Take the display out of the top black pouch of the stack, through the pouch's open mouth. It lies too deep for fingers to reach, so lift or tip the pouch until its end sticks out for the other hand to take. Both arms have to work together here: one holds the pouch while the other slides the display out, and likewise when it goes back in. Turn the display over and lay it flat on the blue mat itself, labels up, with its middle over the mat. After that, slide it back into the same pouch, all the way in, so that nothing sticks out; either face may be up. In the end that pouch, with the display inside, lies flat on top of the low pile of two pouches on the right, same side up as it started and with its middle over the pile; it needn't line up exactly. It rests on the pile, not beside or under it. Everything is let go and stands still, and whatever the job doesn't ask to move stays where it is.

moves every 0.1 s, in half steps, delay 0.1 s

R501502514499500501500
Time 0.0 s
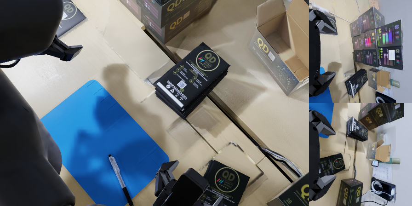C569 R527717289552560562576500435107e443653198 L455716376568559543552501415107e352653306

R503502530497502503500
R507498555496502504500e549544512
R507500572493502507500e566558523
R507494569496500504500
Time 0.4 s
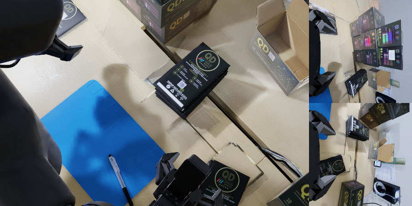C569 R527720295551565557575501433107e447659201 L455716376568559543552501415107e352653306

R510492572497500503500
R509500573495502506500e552558559
R511496580495502506500e557558566
R511498580495502506500
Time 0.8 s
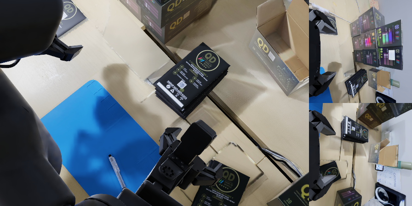C569 R528721308548570553573500432107e457670211 L455716376568559543552501415107e352653306

R511496583495502506500
R508498580493502507500e545540587
R508498580496502507500e546530583
R509500579496502504500
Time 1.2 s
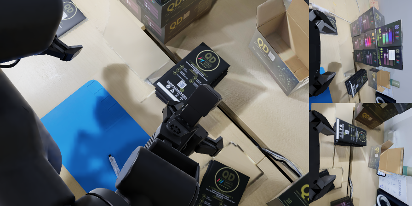C569 R530722322545576547572500431107e465679228 L455716376568559543552501415107e352653306

R505502578495502506500
R499502578495502506500
R499502578496502504500
R497506574
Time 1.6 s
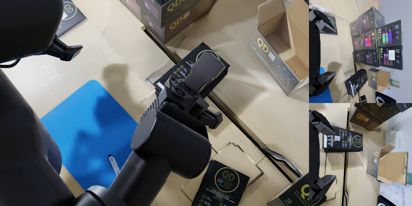C569 R530723337543580542570500429107e472682243 L455716376568559543552501415107e352653306

R499502545499500501500
R496502537e534500523
R498504541499500501500e536498525
R499504540
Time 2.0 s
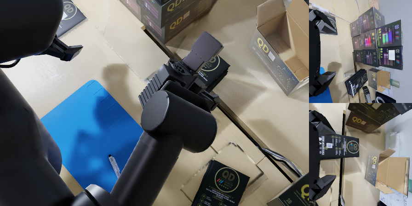C569 R529724347541581541570500428107e479682250 L455716376568559543552501415107e352653306

R500502533499500501500
R497502527
R498500523
R497500519499500501500e531496507
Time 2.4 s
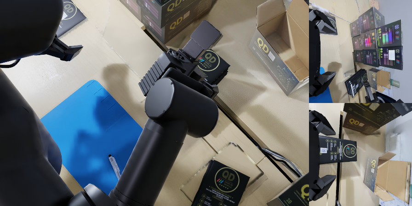C569 R529725353541582540570500428107e484681255 L455716376568559543552501415107e352653306

R498500517e536496506
R505502513
R501502514
R498502514
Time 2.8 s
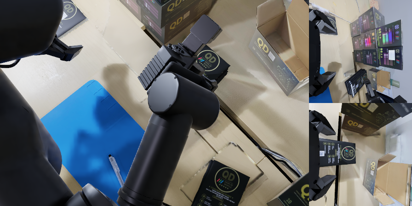C569 R528726356540583539570500428107e488681256 L455716376568559543552501415107e352653306

R498500511e534494501
R499498507e532496497
R507500498
hold
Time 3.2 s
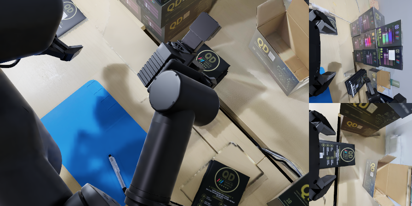C569 R528726357540583540570501428107e492680256 L455716376568559543552501415107e352653306

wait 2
R501506501
R501514501
R503528503
R503538503e535492494
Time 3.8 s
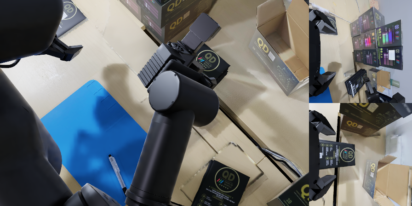C569 R528728358540582540570501428107e493680256 L455716376568559543552501415107e352653306

R503538500e542492493
R508536497
R501528501
R500522500
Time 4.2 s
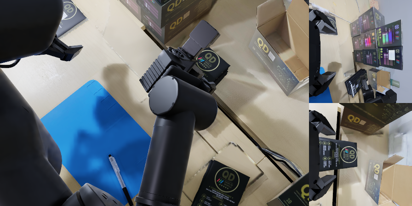C569 R528735358540582540570501428107e498679254 L455716376568559543552501415107e352653306

R500512500e524492500
R500508500e531492499
R506504500499500499474
R503500500497500500474
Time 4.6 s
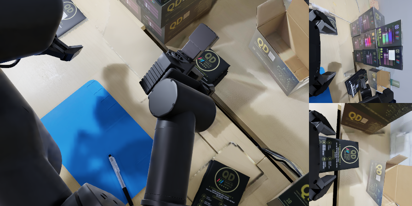C569 R528738358540583539569500428104e501678254 L455716376568559543552501415107e352653306

R501500501499500501479
R500500503500500500488
R499500501500500500487
R500500500500500500487
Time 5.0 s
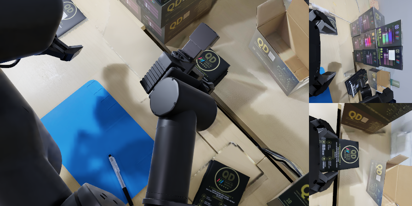C569 R529738358540583539570500428094e501678254 L455716376568559543552501415107e352653306

R500486500
R499474501
R500468503
R503468503e521494498
R503480503e520494496
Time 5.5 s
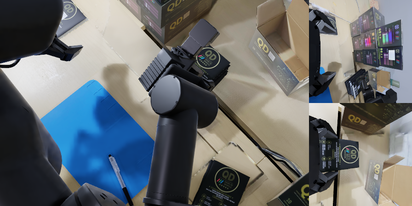C569 R528734358540583538570500428094e502678254 L455716376568559543552501415107e352653306

R506490503
hold
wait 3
R489500498500496500490 L501496499504504498500
R477500495499492501490 L503494500510506498500
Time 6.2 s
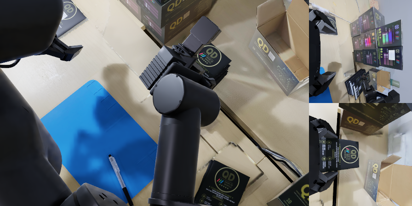C569 R528731358540583539570500428094e504677254 L456716376569559543552502415107e351653307

R451504491496486504490 L503492497518512498500e465482547
R434506489493480505490 L505488494524516495500e459478563
R426506486493476505490e509498490 L505490491525522496500
R427504485493476505490e514496491 L505490491528520496500
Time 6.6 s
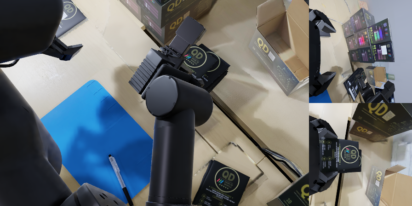C569 R518732356533585540578500437094e504677252 L457712376575549545545513411107e346651314

R456502489494484500490 L503494494518512498500
R453502492496486502490 L501494493515514498500
R437502489493480505490 L504484496525518496500
R449502491496484504490 L503494497518512498500
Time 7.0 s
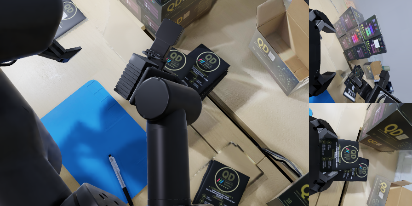C569 R507733354526588540585498448094e505677251 L458709375581539543535527410107e344649319

R451506491497486503490 L503494497517512496500
R439514487494482503490e504498501 L507484498527518495500
R451514488494486503490e509496502 L504490498520512496500
R460518490496488502490 L504490501517512496500
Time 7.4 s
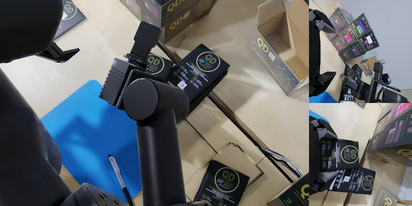C569 R495734351519590540591500458094e505677251 L459707375587530540527540412107e342648324

R453528486494486503490 L507484498524516495500
R458526486494488503490 L506490503520512496500
R463522490494490503490 L504492501518512498500
R461524492494488503490 L506486500522514496500
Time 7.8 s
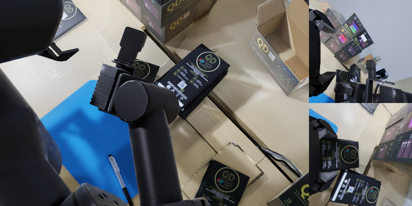C569 R487738349514591539594500466094e504677252 L460704374591522535520551416107e342649328

R461522492494490503490 L506488503520512496500
R476514497490492502490 L507486501524516495500
R482508505485494505490e506492541 L508480500529520492500
R493498513483498506490e509488552 L509482502531520493500
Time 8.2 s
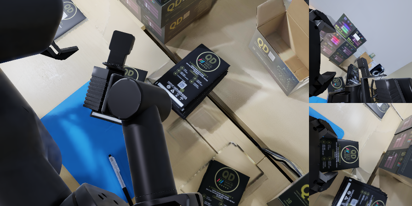C569 R481742347509594533596500472094e503677255 L462701373595513528513564425107e342649333

R506492517485500502490 L509484502527516495500
R505492515490500502490 L506486503520512496500
R503492514492500503490 L506488503517510496500
R505494510489500503490 L506488503518512495500
